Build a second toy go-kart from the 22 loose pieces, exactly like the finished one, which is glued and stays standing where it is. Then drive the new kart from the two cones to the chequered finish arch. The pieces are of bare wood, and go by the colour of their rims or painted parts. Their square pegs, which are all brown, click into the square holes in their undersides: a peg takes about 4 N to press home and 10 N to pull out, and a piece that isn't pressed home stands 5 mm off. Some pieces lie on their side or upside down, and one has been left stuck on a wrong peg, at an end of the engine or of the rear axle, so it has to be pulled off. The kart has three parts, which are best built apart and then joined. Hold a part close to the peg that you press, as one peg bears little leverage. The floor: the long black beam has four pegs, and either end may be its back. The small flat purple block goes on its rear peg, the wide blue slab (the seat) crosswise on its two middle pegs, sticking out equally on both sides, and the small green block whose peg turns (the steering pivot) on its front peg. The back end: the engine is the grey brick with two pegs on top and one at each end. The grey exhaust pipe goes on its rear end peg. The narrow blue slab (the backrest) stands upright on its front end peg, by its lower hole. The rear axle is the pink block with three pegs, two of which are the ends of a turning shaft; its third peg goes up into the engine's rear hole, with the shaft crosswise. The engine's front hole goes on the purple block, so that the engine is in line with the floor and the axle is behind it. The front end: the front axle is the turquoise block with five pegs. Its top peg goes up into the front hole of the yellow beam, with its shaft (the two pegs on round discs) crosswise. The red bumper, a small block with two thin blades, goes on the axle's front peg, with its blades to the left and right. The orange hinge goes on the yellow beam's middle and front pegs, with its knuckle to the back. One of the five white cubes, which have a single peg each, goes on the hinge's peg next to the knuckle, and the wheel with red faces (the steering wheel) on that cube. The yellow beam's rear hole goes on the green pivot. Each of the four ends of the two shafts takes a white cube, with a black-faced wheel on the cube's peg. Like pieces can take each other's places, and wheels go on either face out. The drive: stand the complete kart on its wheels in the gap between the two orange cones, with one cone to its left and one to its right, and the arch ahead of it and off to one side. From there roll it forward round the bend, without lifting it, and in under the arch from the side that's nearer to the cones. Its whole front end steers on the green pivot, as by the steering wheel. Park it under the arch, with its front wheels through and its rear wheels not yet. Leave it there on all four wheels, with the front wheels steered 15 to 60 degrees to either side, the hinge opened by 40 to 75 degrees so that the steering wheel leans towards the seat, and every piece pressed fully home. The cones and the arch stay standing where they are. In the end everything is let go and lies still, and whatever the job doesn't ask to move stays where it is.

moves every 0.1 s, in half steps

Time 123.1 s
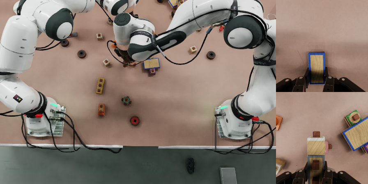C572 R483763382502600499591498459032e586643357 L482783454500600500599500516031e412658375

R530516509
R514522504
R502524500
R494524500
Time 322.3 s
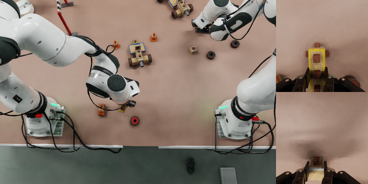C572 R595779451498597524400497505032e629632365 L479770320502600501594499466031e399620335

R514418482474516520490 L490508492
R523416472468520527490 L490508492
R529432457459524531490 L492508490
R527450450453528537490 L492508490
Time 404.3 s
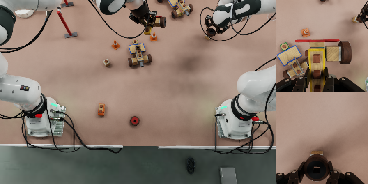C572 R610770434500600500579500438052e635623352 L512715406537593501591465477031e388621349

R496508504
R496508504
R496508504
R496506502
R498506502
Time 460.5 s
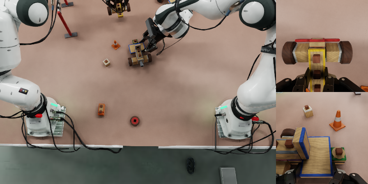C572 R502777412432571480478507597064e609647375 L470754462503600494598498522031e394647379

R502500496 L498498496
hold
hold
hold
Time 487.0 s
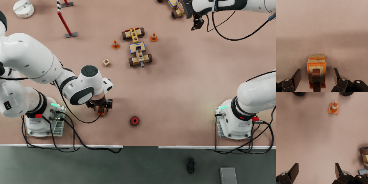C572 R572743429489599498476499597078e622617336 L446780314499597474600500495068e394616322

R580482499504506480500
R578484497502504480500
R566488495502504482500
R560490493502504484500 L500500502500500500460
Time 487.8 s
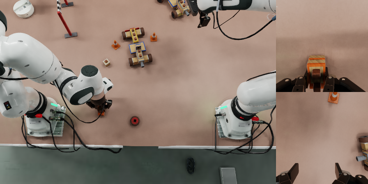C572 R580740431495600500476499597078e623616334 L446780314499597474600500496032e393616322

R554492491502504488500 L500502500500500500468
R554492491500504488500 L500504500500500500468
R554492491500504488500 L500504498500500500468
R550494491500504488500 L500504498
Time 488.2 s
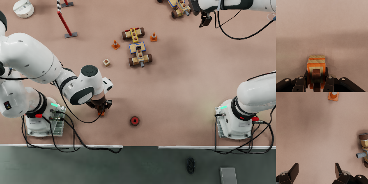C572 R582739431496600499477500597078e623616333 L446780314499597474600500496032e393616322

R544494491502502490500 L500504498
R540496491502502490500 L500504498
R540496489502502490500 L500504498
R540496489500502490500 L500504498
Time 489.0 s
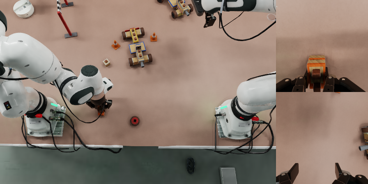C572 R588739430500600500477500597078e624615331 L446780314499597474600500496032e394616322

L500504498
R496502502 L500504498
R496502502 L500504498
R496502502 L500504498
R496502502 L500504498
R496502502 L500504498
R496502502 L500504498
R496502502 L500504498
R496502502 L500504498
R496502502 L500504498
R496502502 L500504498
R496502502 L500504498
R496502502 L500504498
R496502502 L500504498
R498502504 L500504498
R498502504 L500504498
R498502504 L500504498
L500504498
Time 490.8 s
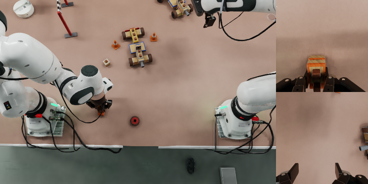C572 R588739430500600500477500597078e624615331 L446780314499597474600500496032e394616322

L500504498
L500504498
L500504498
L500504498
L500504498
L498486498
L498468498
L502442506
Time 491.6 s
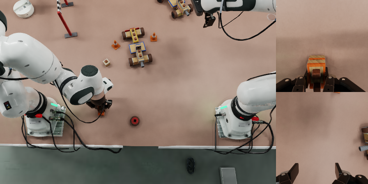C572 R587739430500600500477500597078e624615331 L447780314499597474600500496032e392616322

L504416514
L519404558502496500490
L528402600504492500490
L536414637506488502490
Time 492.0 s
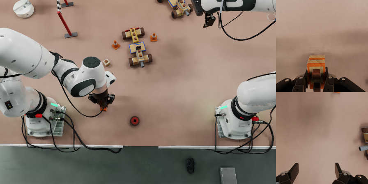C572 R587739430500600500477500597078e624615331 L452770321501596473600498496032e385614320

L543428657504486504490
L547442661502486506490
L553450659502486506490
L557458655500486506490
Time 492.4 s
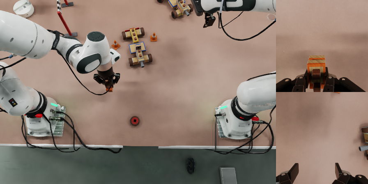C572 R587739430500600500477500597078e624615331 L460761347504597475600496502032e384614325

L561466653500486508490
L561470653498486508490
L563470657498486510490
L565468659498486510490
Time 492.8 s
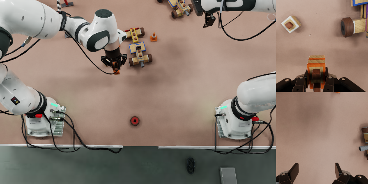C572 R587739430500600500477500597078e624615331 L469757371506597475600496508032e389617335

L565466661498486510490
L567464661498486508490
L565462661500486508490
L565460659500486510490
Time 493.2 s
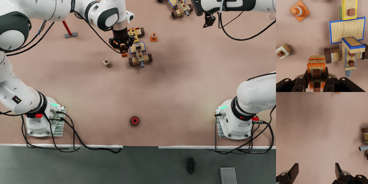C572 R587739430500600500477500597078e624615331 L479753395508596474599496514032e396624348

L563460657500486510490
L559462645500486510490
L554466635500488510490
L544476615500490510490
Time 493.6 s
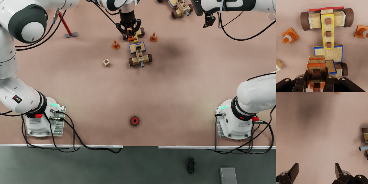C572 R587739430500600500477500597078e624615331 L488749416509596474598496519032e403633359

L538484597500492510490
L523504568500492510490
L513520542502494510490
L502520522502494510490
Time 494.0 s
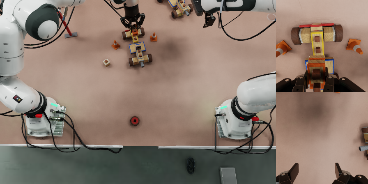C572 R587739430500600500477500597078e624615331 L493754426509596473598497520032e408642366

L496512510502496508490
L496494508504496508490
L496480510506496506490
L496472510506496506490
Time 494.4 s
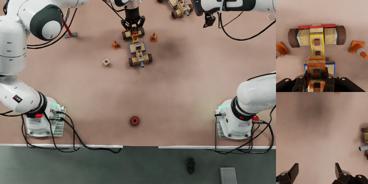C572 R587739430500600500477500597078e624615331 L493758426508596472598498521032e409644367

L496470510506496506490
L496470510506496506490
L494472508506496506490
L494474504504496506490
L494478496
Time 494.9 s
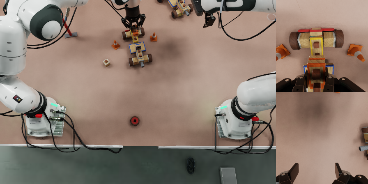C572 R587739430500600500477500597078e624615331 L493756428507596475598499522032e409644367

L494482492
L494488490
L494494494
L494500496
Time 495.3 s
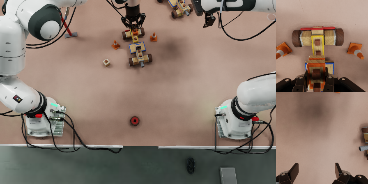C572 R587739430500600500477500597078e624615331 L493754427506597475597500523032e409643367

L496502496
L496504498
L496504498
L496504498
hold
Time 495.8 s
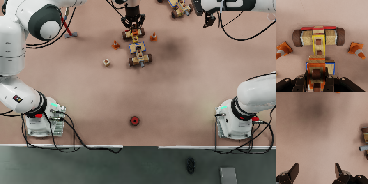C572 R587739430500600500477500597078e624615331 L492754427505596474597501523032e409643367

hold
hold
hold
hold
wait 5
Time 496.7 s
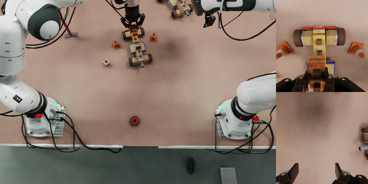C572 R587739430500600500477500597078e624615331 L492754427505596474597501523032e408643367

L500504514
L497508528500498500490
L495512542
L495516552498496502490
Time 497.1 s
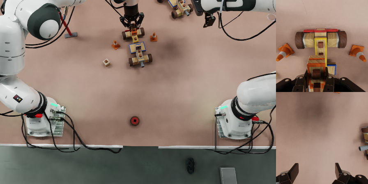C572 R587739430500600500477500597078e624615331 L490754429506597475597500524032e408643367

L503528544
L509540532
L512544520
L512542514
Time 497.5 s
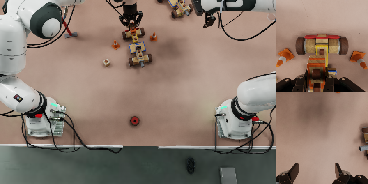C572 R588739430500600499477501597078e624615331 L489757432506596474597501526032e408645369

L514534514
L514526516
L514522518
L516518518
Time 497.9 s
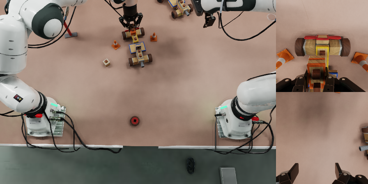C572 R588739430500600500477501597078e624615331 L489760432506596473597502526032e409647370

L516518518
L514518518
L514520516
L514520516
L514520516
L514520516
L514518516
L514516516
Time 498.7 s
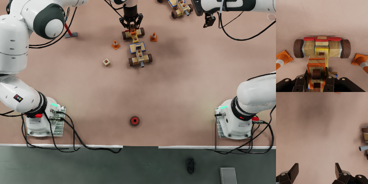C572 R588739430500600500477500597078e624615331 L490762432505596473597502526032e409648371

L514510514
L508502510
L502498506
L496496500
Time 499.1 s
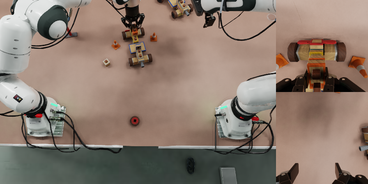C572 R588739430500600500477500597078e624615331 L492763434506596474597501525032e411651372

L494496498
L494498496
L494498496
L496500496
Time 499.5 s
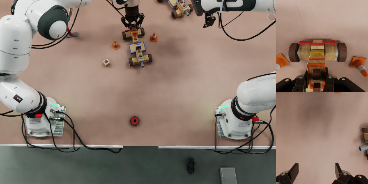C572 R588739430500600500477500597078e624615331 L491763434505596474597502525032e411651372

L498500496
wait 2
L498502496
L498502496
L498502496
L498504496
L498504496
L498504498
hold
L500504500
hold
L500504500
L500506500
L500508500
L502508502
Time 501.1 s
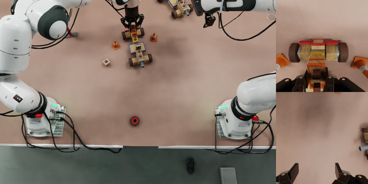C572 R588739430500600500477500597078e624615331 L491764433505596473597502525032e411651372

L502506502
L502504502
L502502502
L504502504
L504500504
L504500504
L504500504
L504500504
L502500502
L502500502
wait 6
L502506502
L502510500
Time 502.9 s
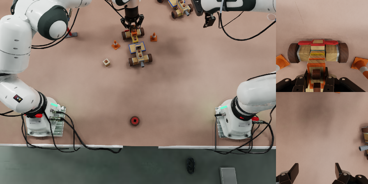C572 R588739430500600500477500597078e624615331 L491765434505596474597502525032e411651372

L502516500
L502520500
L502524500
L502530498
L504534498
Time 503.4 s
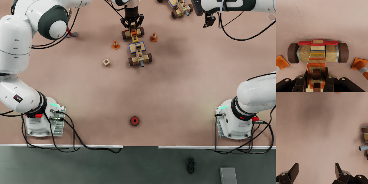C572 R588739430500600500477500597078e624615331 L491765434505596474597501525032e411651372

L504538496
L502534496
L502532494
L502528494
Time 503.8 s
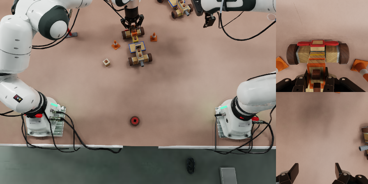C572 R588739430500600500477500597078e624615331 L491766435506597474597501525032e411652372

L502528494
L502528494
L502528494
L502528494
L502528494
L502518494
L502508494
L502504494
L502500494
L502500494498500500514
L502500494498500500514
L502500494498500500514
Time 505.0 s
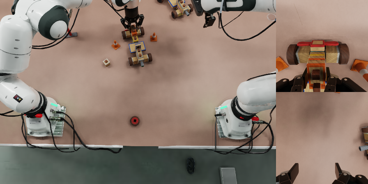C572 R588739430500600500477500597078e624615331 L491766435506597474597501525042e411652372

L502500494498500500508
L502500492
L502498494
L502498494
L500498496
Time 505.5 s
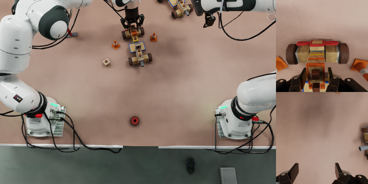C572 R588739430500600500477500597078e624615331 L491767434506596474597501525046e411652372

L500498496
L498498496
L498498496
L498498498
L498498498
L498482502
L496466506
L496432516
L494404522
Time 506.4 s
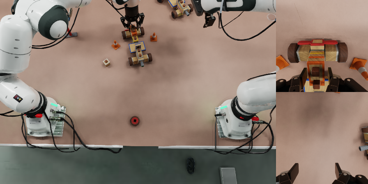C572 R588739430500600500477500597078e624615331 L491763435506596473597501525046e411651372

L492396506502502500500
L492400486
L493428434506506500500
L492454388508510500500
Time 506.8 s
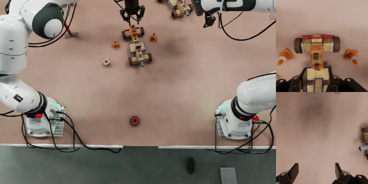C572 R588739430500600500477500597078e624615331 L492750434506596474597500523046e408646369

L487480344510512502540
L483496320514514502540
L477502308516512502540
L471504309518510502528
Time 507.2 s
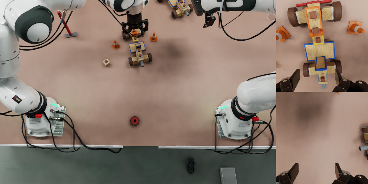C572 R588739430500600500477500597078e624615331 L495750408505597476599498514079e406634358

L465502315518510504515
L463502321520510502500
L465502329520512502500
L467504333520512502500
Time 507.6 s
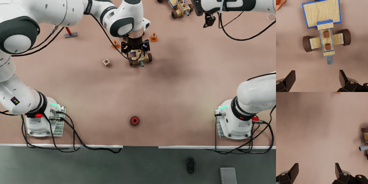C572 R588739430500600500477500597078e624615331 L495752379504598480600498507087e402625345

L471504334520512502500
L473504336522512502500
L477504338522512500500
L479502338520512500500
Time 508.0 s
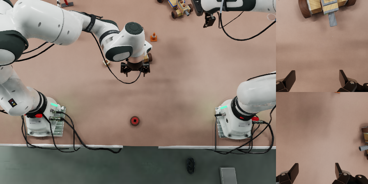C572 R588739430500600500477500597078e624615331 L495754351501599485600499499087e400621335

L481502342520512498500
L481502344520512498500
L485504346520512498500
L487504346518512498500
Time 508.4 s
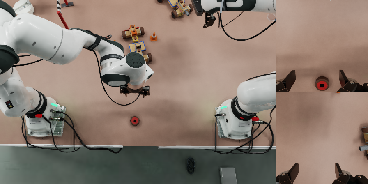C572 R588739430500600500477500597078e624615331 L494756324499600491600501491087e399619328

L489506358518512496500
L494508370516512496500
L496514394514508496500
L500522410510506496500
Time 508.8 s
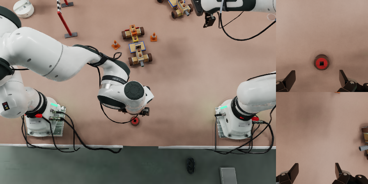C572 R588739430500600500477500597078e624615331 L492756302498600497599501484087e401619322

L503540442508502496500
L507554468
L510556488
L510554500
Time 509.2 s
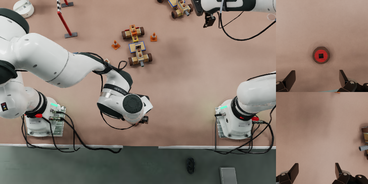C572 R588739430500600500477500597078e624615331 L491762296498600499599502483087e404621322

L512538504
L512522504
L514510502
L514502502
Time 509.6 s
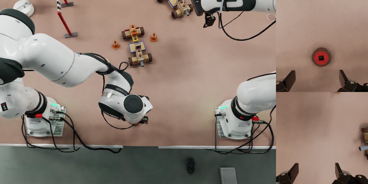C572 R588739430500600500477500597078e624615331 L491765296498600499599502483087e407622323

L514502502
L512502504
L508504502
L504504500
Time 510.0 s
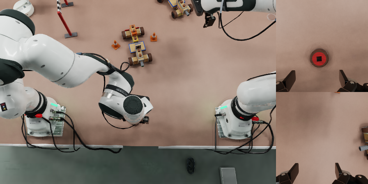C572 R588739430500600500477500597078e624615331 L493765296500600500599500484087e407622323

L502504500
hold
hold
hold
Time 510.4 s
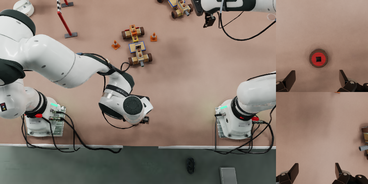C572 R588739430500600500477500597078e624615331 L493766296500600500599500484087e408623323

hold
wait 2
L502510506500498500500
L502522514500494500500
L502534518498492500500
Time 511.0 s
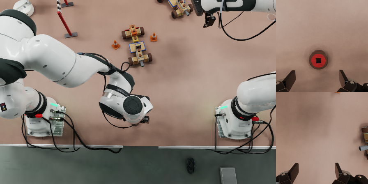C572 R588739430500600500477500597078e624615331 L493767297500600501599500485087e409623323

L502542520498490502500
L500550514498492502500
L502550506
L502538498
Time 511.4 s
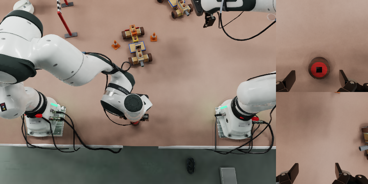C572 R588739430500600500477500597078e624615331 L493774300500600500599500489087e413626325

L504532494
L504526496
L504520498
L504516500
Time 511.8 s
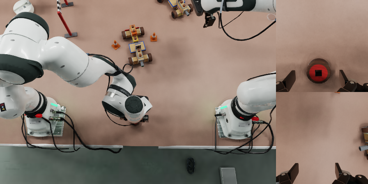C572 R588739430500600500477500597078e624615331 L493778299499600500599501489087e416628325

L504512500
L504510500
L504510500
L502508500
